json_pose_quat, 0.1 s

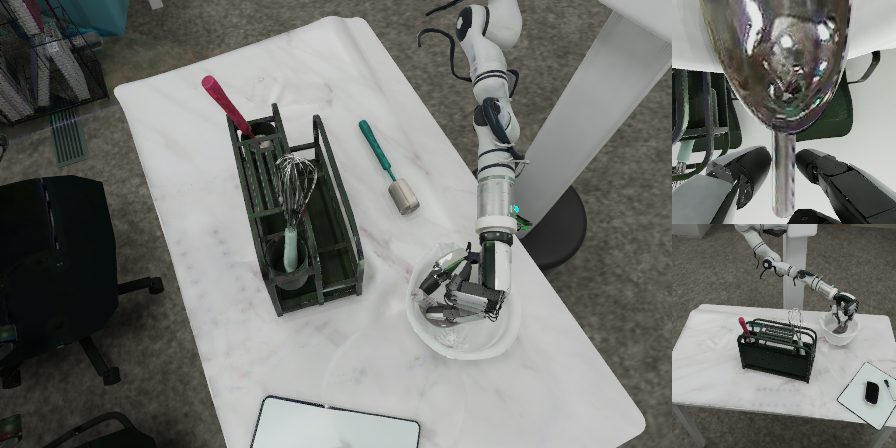R 700 -37 208, 45 -80 -39, 89 46 10, 17, tips 20 66 164, 18 109 171, 2 86 100, -18 84 90, -36 85 87. Camera 951 -144 941, -45 -8 -89, -17 99 0
{"arm": {"position": [0.700, -0.037, 0.208], "rotation": [0.491, 0.457, 0.697, -0.253], "gripper": 0.017, "thumb": [0.020, 0.066, 0.164], "index": [0.018, 0.109, 0.171], "middle": [0.002, 0.086, 0.100], "ring": [-0.018, 0.084, 0.090], "little": [-0.036, 0.085, 0.087]}}

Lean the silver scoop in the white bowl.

{"arm": {"rotation": [0.491, 0.457, 0.697, -0.252], "gripper": 0.000}}
